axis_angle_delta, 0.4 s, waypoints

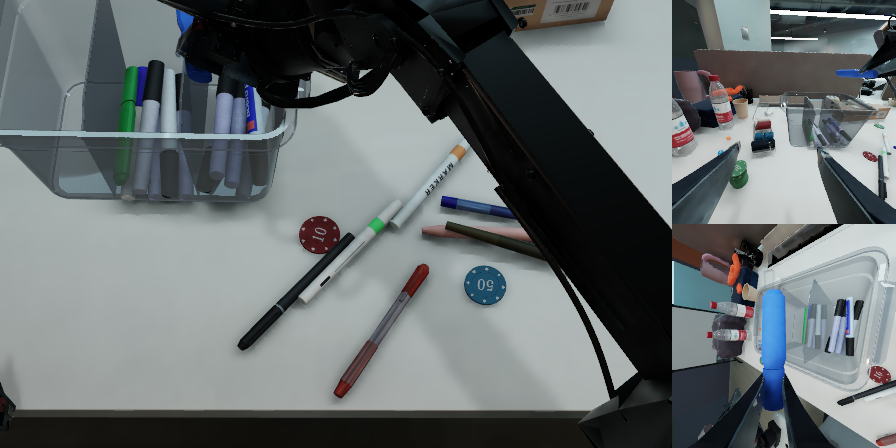R 429 99 250, 33 67 -67, 11 -73 -68, 21. L 250 300 178, 100 -1 -1, -1 -100 0, 88. Camera 0 1 847, 44 -1 -90, 2 -100 2

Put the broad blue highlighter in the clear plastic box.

right position: 2.1 3.6 -3.3; rotation: 0.13 -0.51 -0.85 0.8; gripper: 0.8
left position: 0.0 0.0 0.0; rotation: 0.96 -0.20 0.19 0.1
